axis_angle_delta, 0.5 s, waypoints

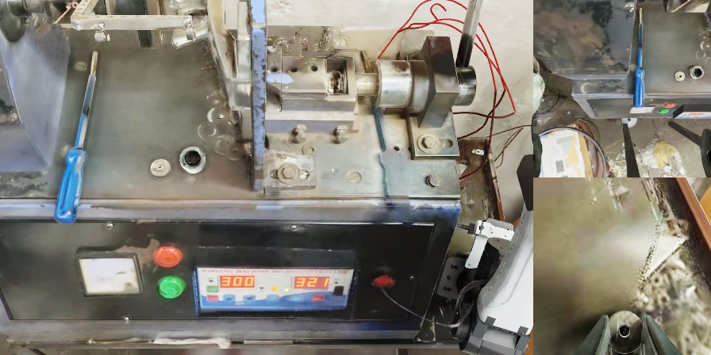R 335 -330 22, 67 -18 -73, -25 -97 0, 21. L 276 277 629, 46 1 -89, 1 -100 0, 98. Camera 3 17 1019, 43 -2 -90, 0 -100 2

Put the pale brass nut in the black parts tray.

right position: 0.1 0.1 0.1; rotation: 0.42 -0.89 -0.16 0.4; gripper: 4.6
